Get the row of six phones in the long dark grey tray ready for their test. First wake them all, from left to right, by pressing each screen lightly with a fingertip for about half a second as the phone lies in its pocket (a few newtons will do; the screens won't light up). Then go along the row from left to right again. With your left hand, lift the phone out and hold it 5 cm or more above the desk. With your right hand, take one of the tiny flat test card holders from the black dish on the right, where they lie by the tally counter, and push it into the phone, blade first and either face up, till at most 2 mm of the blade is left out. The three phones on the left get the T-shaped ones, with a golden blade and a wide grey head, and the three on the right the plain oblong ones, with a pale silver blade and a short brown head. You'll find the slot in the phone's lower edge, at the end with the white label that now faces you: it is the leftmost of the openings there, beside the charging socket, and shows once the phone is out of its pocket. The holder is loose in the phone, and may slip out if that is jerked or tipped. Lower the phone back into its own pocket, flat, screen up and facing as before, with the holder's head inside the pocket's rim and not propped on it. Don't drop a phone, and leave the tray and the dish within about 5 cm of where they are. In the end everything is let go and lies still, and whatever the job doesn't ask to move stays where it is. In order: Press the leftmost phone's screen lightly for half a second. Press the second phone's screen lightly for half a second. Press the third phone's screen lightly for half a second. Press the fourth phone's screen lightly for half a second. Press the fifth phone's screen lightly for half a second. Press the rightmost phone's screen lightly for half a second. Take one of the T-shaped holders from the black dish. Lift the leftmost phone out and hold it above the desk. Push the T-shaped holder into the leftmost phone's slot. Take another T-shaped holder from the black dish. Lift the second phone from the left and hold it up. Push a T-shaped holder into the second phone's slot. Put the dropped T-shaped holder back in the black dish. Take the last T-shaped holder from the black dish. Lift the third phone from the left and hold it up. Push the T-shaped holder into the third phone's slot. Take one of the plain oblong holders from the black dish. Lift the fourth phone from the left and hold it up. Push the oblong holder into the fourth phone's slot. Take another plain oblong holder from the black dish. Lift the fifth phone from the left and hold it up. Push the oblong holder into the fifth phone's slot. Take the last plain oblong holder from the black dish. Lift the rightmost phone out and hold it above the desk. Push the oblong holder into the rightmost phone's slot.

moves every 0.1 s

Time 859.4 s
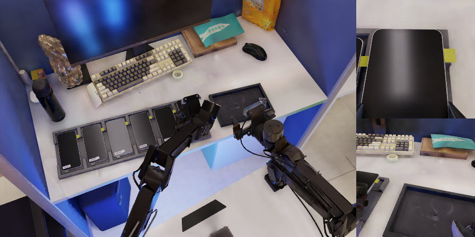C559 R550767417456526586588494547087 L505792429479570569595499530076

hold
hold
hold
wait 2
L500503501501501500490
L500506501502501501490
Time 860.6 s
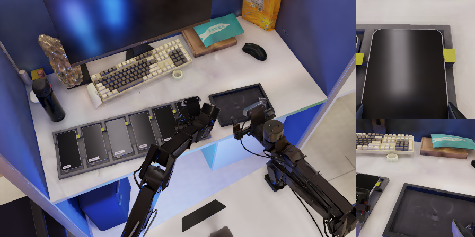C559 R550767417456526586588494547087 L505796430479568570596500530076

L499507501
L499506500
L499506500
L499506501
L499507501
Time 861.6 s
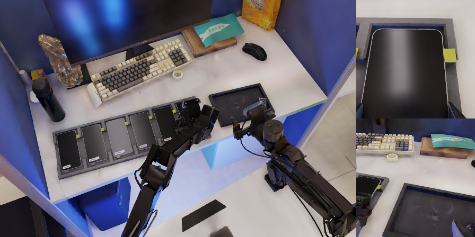C559 R550767417456526586588494547087 L505799430479568570596500529076

hold
hold
L499501500500500500514
L499500500500500500511
L500500500499500500508
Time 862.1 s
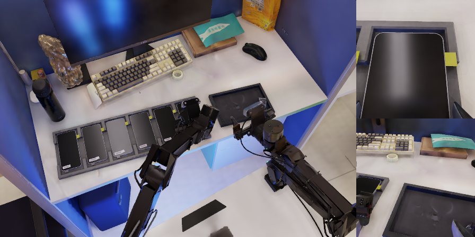C559 R550767417456526586588494547087 L504799430478567571595499530086

L501502498
L501502498
L502502498
L502497499
L502492499
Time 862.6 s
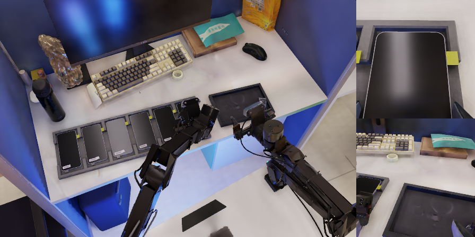C559 R550767417456526586588494547087 L504798430478568570595501530086

L501481497
L500470494
L498467484
L495472474
L493480469
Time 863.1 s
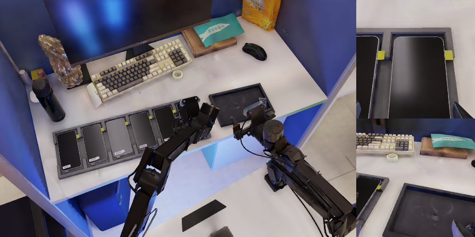C559 R550767417456526586588494547087 L503787422479569569596501528086

L492485468
L490486468
L490487467
L494490480
L494491480
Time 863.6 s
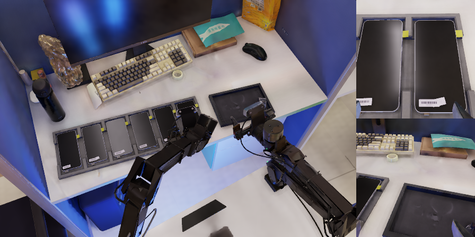C559 R550767417456526586588494547087 L499782408479569570596501528086

L491491472
L490489468
L494491481
L494495484
L493496482
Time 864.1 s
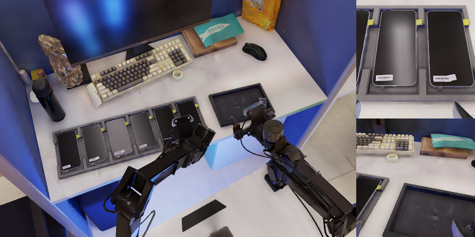C559 R550767417456526586588494547087 L496778397479568570596500528086

L494494482
L495495485
L495498489
L496498491
L496498492
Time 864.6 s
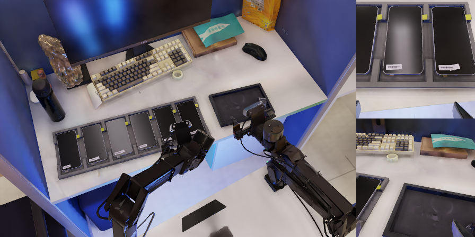C559 R550767417456526586588494547087 L495776391480568570596500528086

L496498492
L496498492
L496498492
L496499492
L496499495
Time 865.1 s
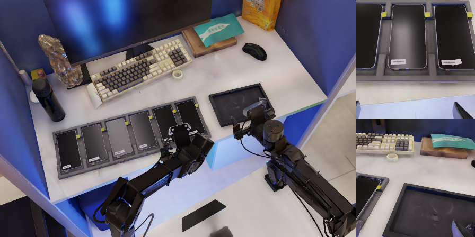C559 R550767417456526586588494547087 L494775388480568570596500528086

L497500498
L498500499
L498500499
L498500499
L498500499
hold
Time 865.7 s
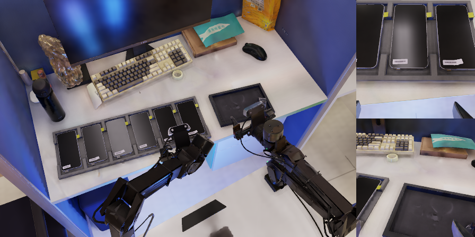C559 R550767417456526586588494547087 L493775387479568570596500529086

hold
hold
hold
hold
hold
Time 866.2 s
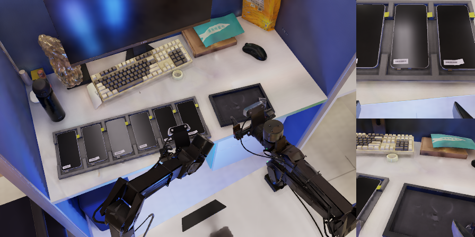C559 R550767417456526586588494547087 L493775387478568570596500529086

hold
hold
hold
hold
hold
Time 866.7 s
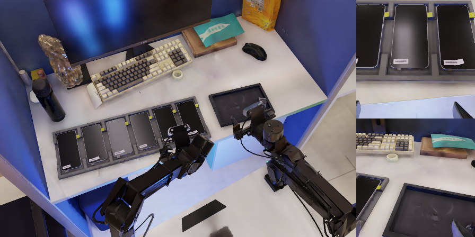C559 R550767417456526586588494547087 L493775387478568570596500529086

hold
hold
hold
hold
hold
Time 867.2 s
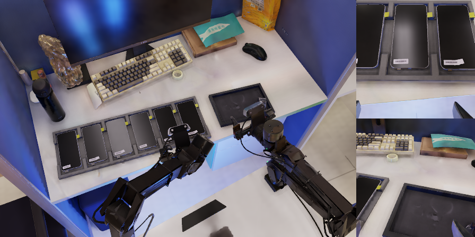C559 R550767417456526586588494547087 L493775387478568570596500529086

done
